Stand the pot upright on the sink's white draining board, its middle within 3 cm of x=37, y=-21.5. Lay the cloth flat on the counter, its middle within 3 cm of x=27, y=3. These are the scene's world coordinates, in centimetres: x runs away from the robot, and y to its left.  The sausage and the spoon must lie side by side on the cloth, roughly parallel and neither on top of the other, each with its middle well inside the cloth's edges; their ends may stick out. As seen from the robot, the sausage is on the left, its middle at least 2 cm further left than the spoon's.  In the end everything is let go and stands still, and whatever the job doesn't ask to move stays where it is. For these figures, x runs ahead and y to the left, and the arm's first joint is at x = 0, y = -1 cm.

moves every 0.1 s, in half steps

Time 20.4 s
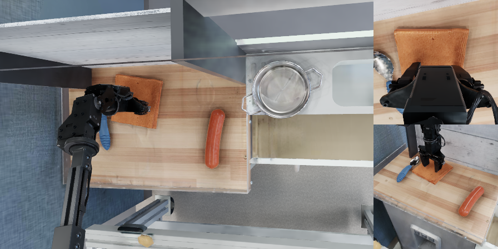C608 R423677248500600500401500517045

R500538496
R499528495
R511516481
R522514462
R530512439
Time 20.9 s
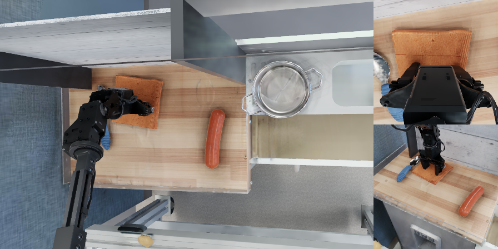C608 R424679246499600506401498515045

R538512422493502500500
R528512440491502499500
R524512447491504499500
R525514445493504500500
R525512445493502500500
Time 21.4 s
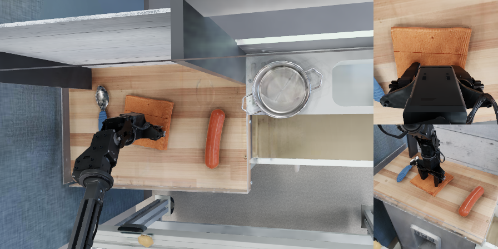C608 R429679235499600506401498514045

R521514452491504499500
R517514459491504499500
R515514462493504500500
R514514464493504500500
R513514466491502499500
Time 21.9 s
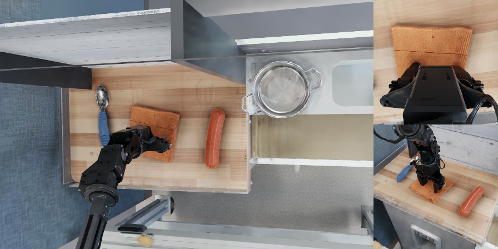C608 R432679230499600506401498514045

R511512469492502498500
R506506478491504499500
R501500482491502499500
R500504484492502498500
R501506487
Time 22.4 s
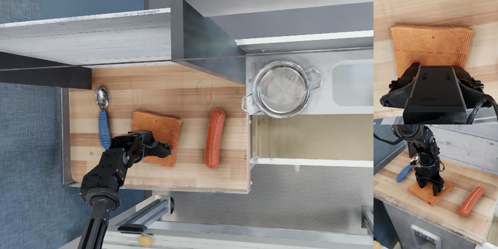C608 R433679228499600504401498515045

R502506489
R502506489
R502504489
R502504489
R502506489
R502506489
R502506489
R502506489
R502506489
R501504491
R501504494
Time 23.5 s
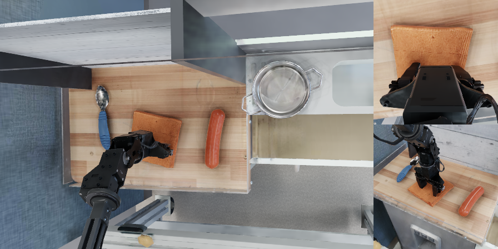C608 R433679228499600503401499516045

R502502497
R500502496
R501504494
R503504495
R502502497
R500502496
R500504496
R500504496
R500502496
R500502496
R501504494
R500502496
R502480497
R501456498
R525434510503500502505
R548416521508498502505
